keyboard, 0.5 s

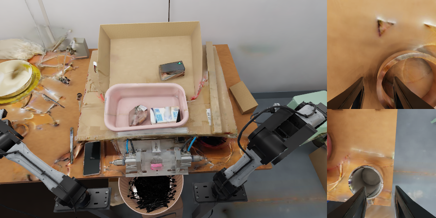R 469 773 416, -11 94 33, 99 7 12, 41. L -771 890 476, -9 97 24, 95 1 31, 41. Camera 910, 0 82 57, 100 0 0

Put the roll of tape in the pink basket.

R> x1 L> x23
